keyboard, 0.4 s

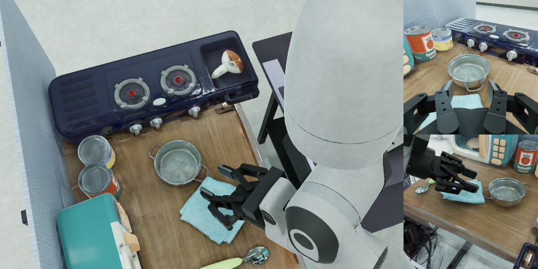R 29 777 243, -70 47 54, 62 1 78, 50. Camera 847, 0 91 41, 100 0 0

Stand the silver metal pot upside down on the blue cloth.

-
